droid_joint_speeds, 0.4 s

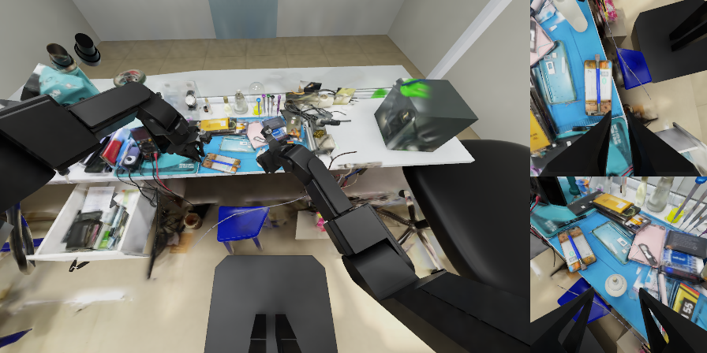R joints -18 2 26 -80 -11 18 47, 593 28 76, 55 52 -66, 69 -72 0, 65. L joints 60 -42 -71 67 24 -76 -25, 559 249 111, -7 -30 -95, -97 24 0, 22. Torso joints 60. Base. Camera 220 25 574, 50 0 -87, 0 -100 0

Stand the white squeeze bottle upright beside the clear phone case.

[0.18, 0.14, -0.09, -0.52, -0.15, 0.02, 0.31, 0.34, 0.00, 0.00, 0.00, 0.00, 0.00, 0.00, 0.00, 0.76, 0.000, 0.000, 0.000, 0.000]
